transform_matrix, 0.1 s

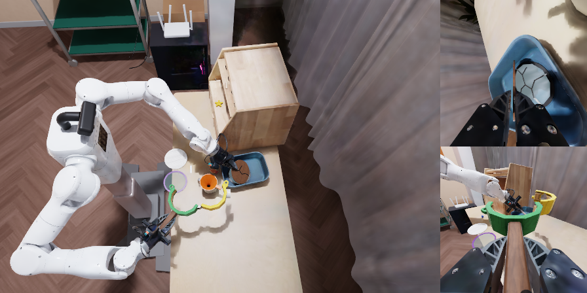R 295 -285 206, 61 71 -34, 76 -65 -1, 24. L 612 -17 81, 65 -36 -67, -58 32 -75, 3. Camera 472 -586 1431, 5 46 -89, 100 -9 1
right matrix: 0.229 0.759 0.610 0.295 0.257 -0.651 0.714 -0.285 0.939 -0.007 -0.344 0.206; gripper: 0.024
left matrix: -0.479 -0.584 0.655 0.612 -0.878 0.319 -0.358 -0.017 0.000 -0.746 -0.665 0.081; gripper: 0.003

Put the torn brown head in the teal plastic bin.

right gripper: 0.000
left matrix: -0.479 -0.585 0.654 0.612 -0.878 0.318 -0.359 -0.017 0.002 -0.746 -0.666 0.081; gripper: 0.022
